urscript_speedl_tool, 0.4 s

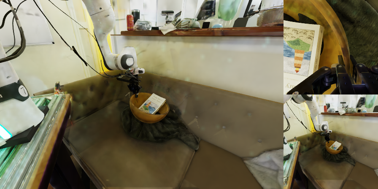R -52 425 765, 10 99 -7, -74 12 66, 14. Camera 609, -1 48 88, 100 2 0

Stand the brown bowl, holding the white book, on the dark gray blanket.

speedl(in_tool([0.000, 0.000, 0.003, 0.00, 0.00, 0.00]), a=5)
rq_move(255)
